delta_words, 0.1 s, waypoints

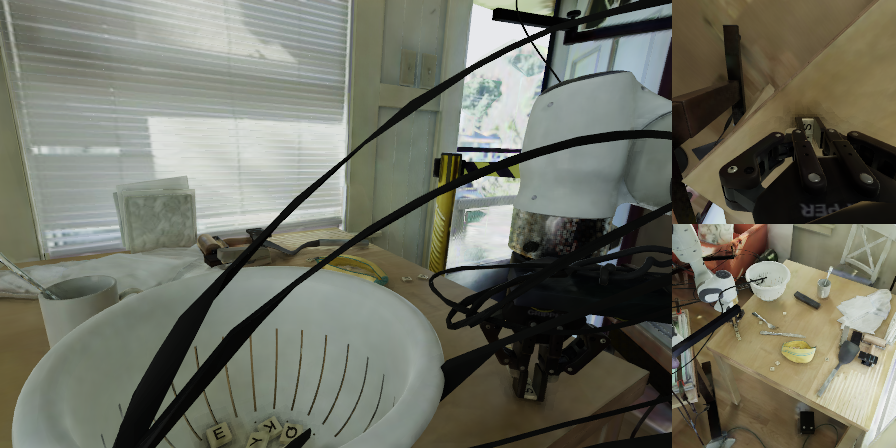R 239 276 339, 1 100 0, -97 1 23, 17. Camera 291, 0 23 97, 100 -2 0

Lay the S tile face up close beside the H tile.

R right 1 away 7 cw 1 tipleft 1 close 17
